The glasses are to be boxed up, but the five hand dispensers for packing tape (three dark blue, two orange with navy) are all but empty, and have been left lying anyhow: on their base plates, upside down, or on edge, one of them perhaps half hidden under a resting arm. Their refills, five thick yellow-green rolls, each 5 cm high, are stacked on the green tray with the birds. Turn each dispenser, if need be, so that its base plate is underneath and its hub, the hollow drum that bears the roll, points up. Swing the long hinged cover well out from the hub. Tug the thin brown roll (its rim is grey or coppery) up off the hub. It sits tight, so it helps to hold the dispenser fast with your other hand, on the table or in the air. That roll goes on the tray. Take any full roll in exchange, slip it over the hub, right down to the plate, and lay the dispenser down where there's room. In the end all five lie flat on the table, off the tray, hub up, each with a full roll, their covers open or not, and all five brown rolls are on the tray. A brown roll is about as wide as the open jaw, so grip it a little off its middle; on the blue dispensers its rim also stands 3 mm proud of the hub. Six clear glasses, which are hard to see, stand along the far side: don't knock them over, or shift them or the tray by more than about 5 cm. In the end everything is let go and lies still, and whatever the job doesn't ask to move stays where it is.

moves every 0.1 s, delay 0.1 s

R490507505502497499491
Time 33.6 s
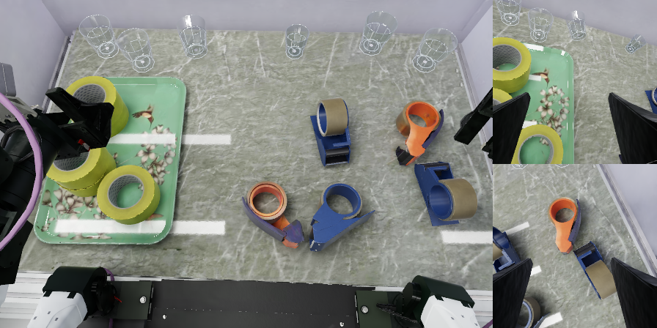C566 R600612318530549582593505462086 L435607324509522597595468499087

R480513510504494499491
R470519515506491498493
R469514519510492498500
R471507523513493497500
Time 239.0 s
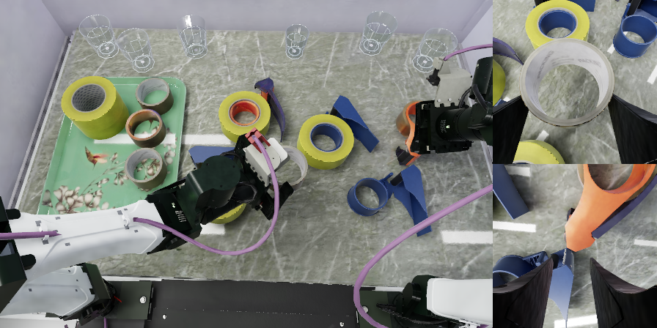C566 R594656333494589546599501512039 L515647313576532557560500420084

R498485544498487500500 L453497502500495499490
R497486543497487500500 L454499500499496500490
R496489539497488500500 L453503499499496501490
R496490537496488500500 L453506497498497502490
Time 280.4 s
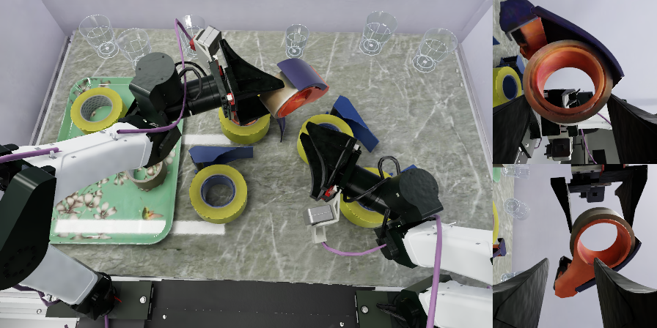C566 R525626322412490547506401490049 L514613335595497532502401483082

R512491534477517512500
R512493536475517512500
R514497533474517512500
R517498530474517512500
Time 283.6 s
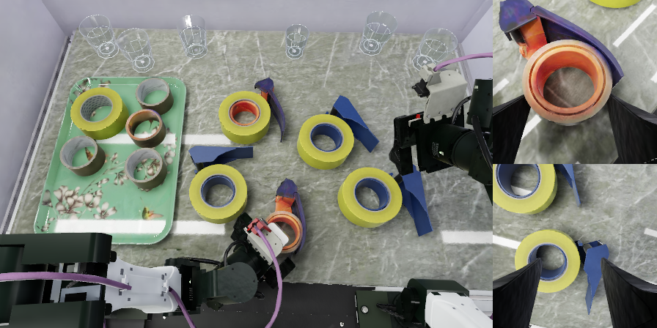C566 R574638320482575563595496531064 L516670284568535564568500427082

R453508496495478500500 L501496505503497498490
R455510496496478499500 L500496505502497498490
R455510497496477499500 L500497504502498498490
R455508497498476499500 L500497504
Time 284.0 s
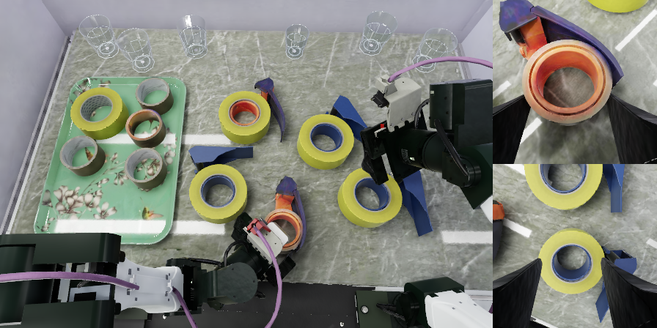C566 R561641317470579554587498550065 L517669285568533566570500428082

R455507498498476499500 L500498503
R454506500499476499500 L499500502
R452504501500476499500
R451502503500475500500
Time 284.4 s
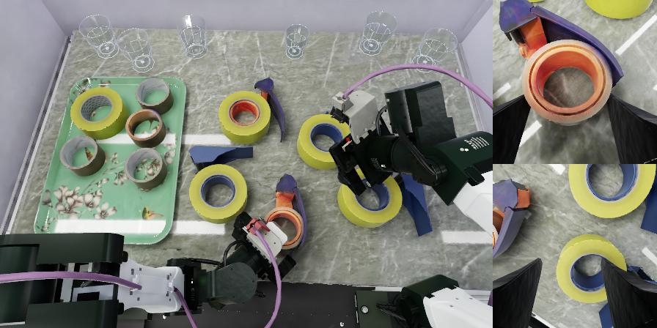C566 R549646314462583541573499568065 L517669286567531567571500429082

R450501504501475501500
R450500505501475501500
R450501503501476502500
R453501503501477502500
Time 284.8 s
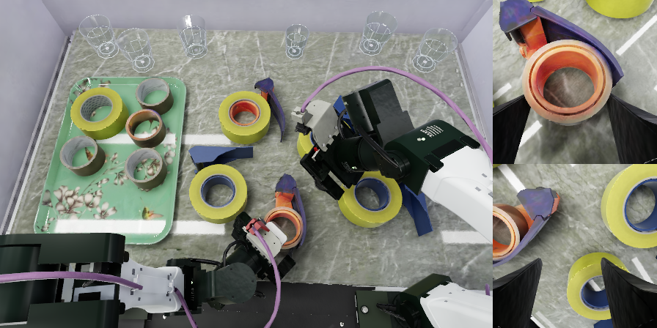C566 R537649312457585529556500583065 L517669286567531567571500429082

R461500504501482502500
R466500505501484503500
R469499505502486503500
R471499504501487503500
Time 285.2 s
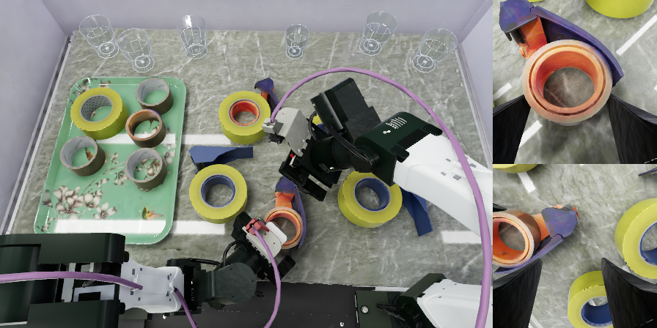C566 R528651311454586520542501591065 L517669286567531567571500429082

R473499504501488503500
R476498505501491503500
R480500505501492503500
R482501505501492504500
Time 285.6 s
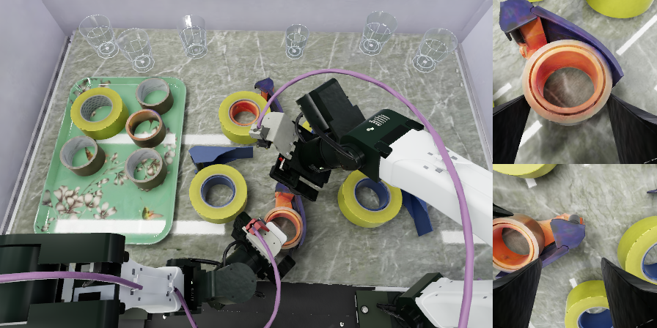C566 R524653311453587516534501594065 L517669286567531567571500429082

R482503505501492504500
R482504506501492504500
R483503505500493503500
R485502504500494503500
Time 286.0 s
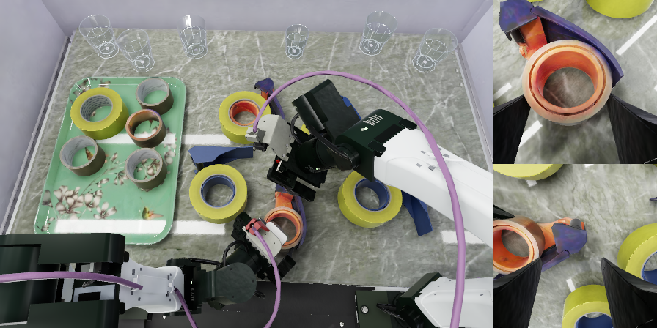C566 R522654311453587514530501595065 L517669286567531567571500429082

R486499504500496503500
R486497505501496504500
R486497505501496504500
R487497505501496504500
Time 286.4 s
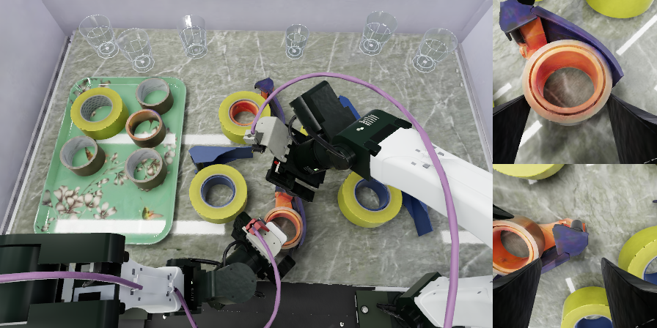C566 R522655311453587513529501596065 L517669286567531567571500429082

R488497504501497504500
R491497503501498503500
R495497502
R498499501
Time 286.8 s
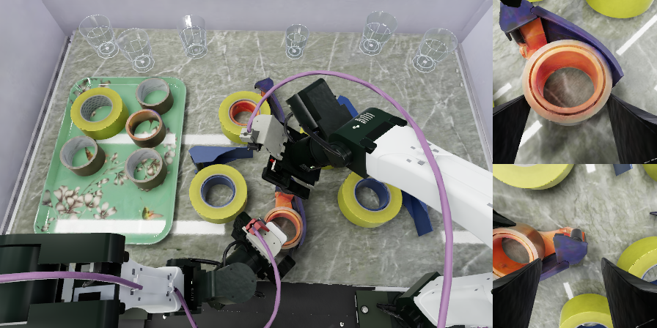C566 R519654312450585513526501597065 L517669286567531567571500429082

hold
R502501500
R502501499
R502501499
R502501499
R502501499
R502501499
R502501499
R502501499
R502501499
R502501499
R502501499
R502501499
R502501499
R502501499
R502501499
R498509503501503501500 L500501500
R493517506503505502500 L501502500
R493526504503505502500
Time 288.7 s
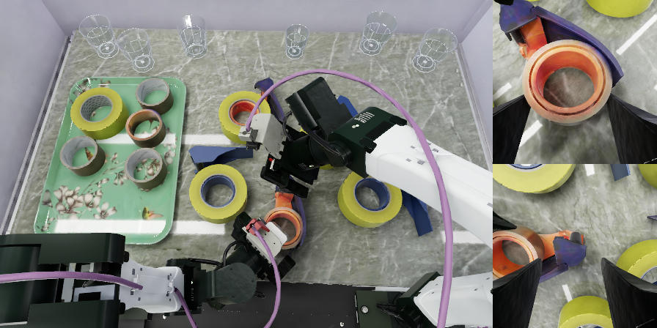C566 R518654313448585513526501597065 L517669286567531567571500429082

R494532502502504501500
R501532499501502500500 L502497500
R509530498500501499500 L502496500
R519521495500500499500 L502496500
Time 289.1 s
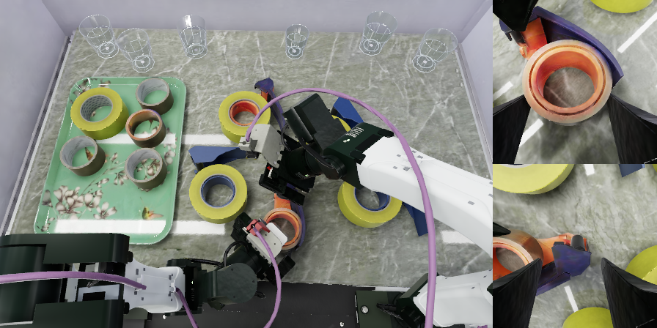C566 R518663311449585514528501596065 L516670286567532567571501429082

R526512493500499499500 L501496501
R530504496 L501496501
R531496499502499503500 L502496501
R528493500502499503500 L502497500
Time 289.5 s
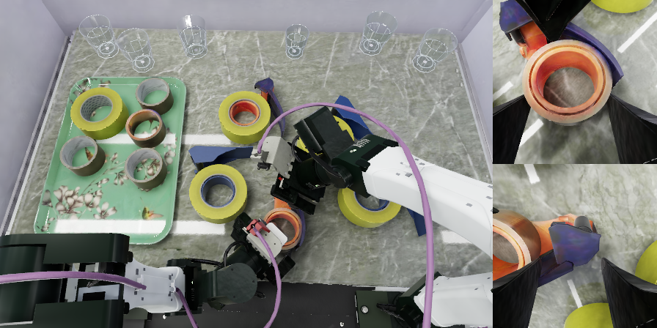C566 R526668309452587513529502596065 L516670286567532567571501429082

R527496499 L502497500
R518500497500500501500 L501497500
R511501497499501501500 L501497500
R494501495 L501498500
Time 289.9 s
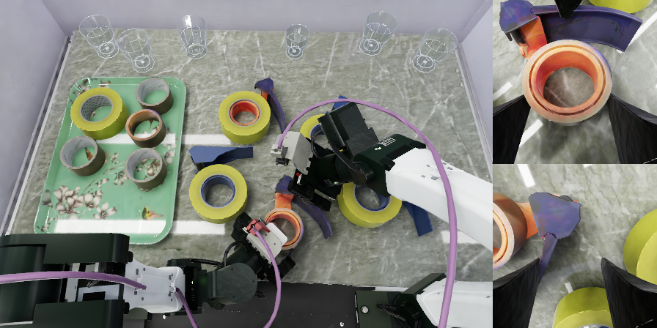C566 R532667310451586516531500595065 L517670286567532567570501429082

R480499496500501501500 L501498500
R470499498 L500498501
R464499502
R464497511502501502500
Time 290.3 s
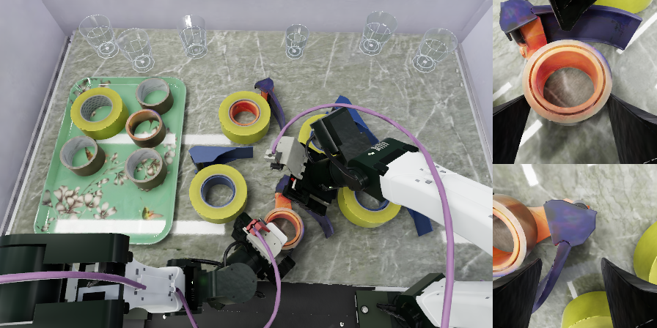C566 R528668307451586513529502596065 L517670286567531567570500429082

R465495518503502503500
R473498517504502503500
R480503513503501502500
R488504509
